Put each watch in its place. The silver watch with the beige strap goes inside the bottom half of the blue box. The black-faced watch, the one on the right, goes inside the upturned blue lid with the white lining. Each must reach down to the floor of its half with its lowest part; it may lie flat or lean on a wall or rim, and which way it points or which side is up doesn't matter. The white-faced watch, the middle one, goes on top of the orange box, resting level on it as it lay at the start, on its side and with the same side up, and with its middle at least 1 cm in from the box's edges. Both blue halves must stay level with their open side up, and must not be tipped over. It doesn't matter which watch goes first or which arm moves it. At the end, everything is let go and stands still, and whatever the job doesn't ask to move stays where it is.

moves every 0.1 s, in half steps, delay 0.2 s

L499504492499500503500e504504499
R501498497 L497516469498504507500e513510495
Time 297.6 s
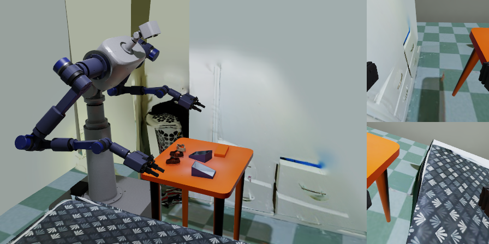C520 R477682595587537468478473406083e326661629 L534673800587539469467499406082e388653850

R501498496 L494530436496508512500e525522487
L490540403492510518500e539530477
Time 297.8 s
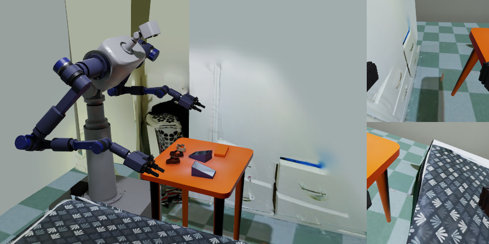C520 R477683595587537469478473406083e326661629 L534674798586541468466497406082e390654849

L483544376492514524500e553538470
L473544356495518527500e565542463
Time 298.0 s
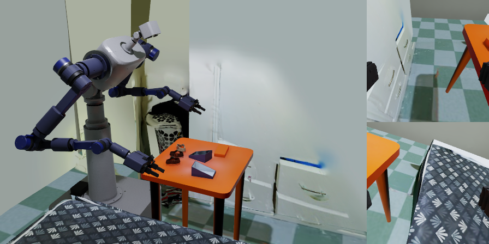C520 R477683595587537469478473406083e326661629 L534677791583544465464493407082e392656847

L462540337498522529500e575544456
L449536331501526527500e584542450
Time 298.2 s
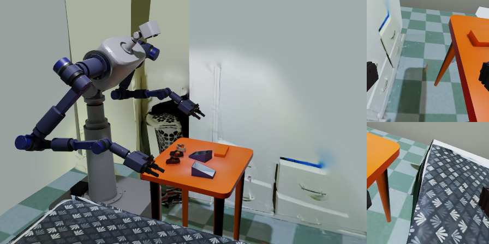C520 R477683595587537469478473406083e326661629 L531682777576551459460486409082e398661844

L435530332506528528500e592538448
L424524343513530525500e600532440
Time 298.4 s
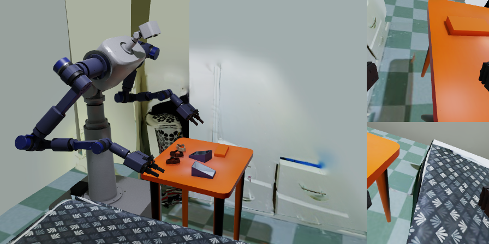C520 R477683595587537469478473406083e326661629 L527686759566558452454481413082e407665838

L419518359522532520500e603526437
L419514383529532515500e605518436
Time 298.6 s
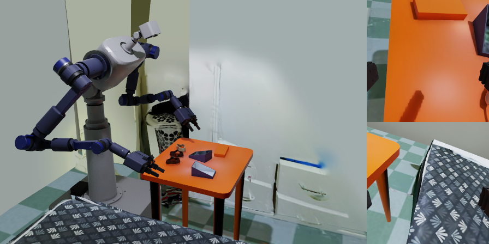C520 R477683595587537469478473406083e326661629 L519690741554566448448478418082e417669832

L424510413533528509500e603508437
L431510440537524503500e597500439
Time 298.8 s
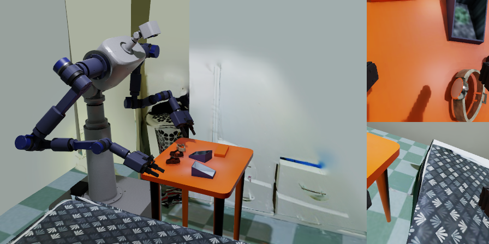C520 R477683595587537469478473406083e326661629 L510692726542575448440481423082e427671826

L447508464540522498500e591494441
L462504484538518495500e583488447
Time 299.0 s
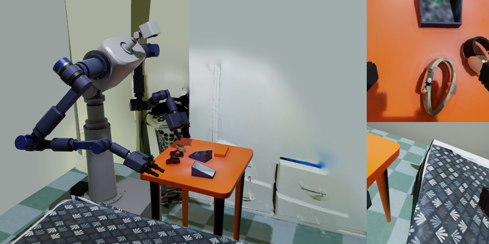C520 R477683595587537469478473406083e326661629 L499693716533584457431490428082e441672817

L475502501537514491500e573486454
L486500509534510488500e562484460
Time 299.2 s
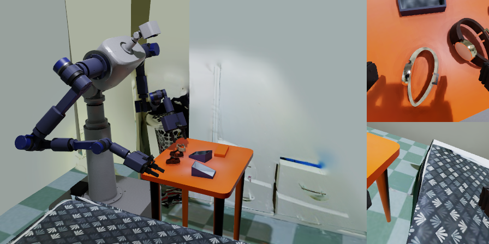C520 R477683595587537469478473406083e326661629 L496694714532588464427499431082e447671813

L494496513528506488500e550486467
L498496513520504491500e534488477
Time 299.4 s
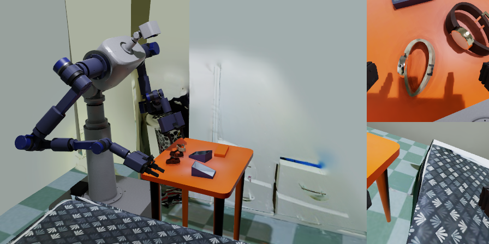C520 R477683595587537469478473406083e326661629 L493694715534591475424510436082e455670808

L502500510512502493500e519492489
L502502506506500498500e507498495
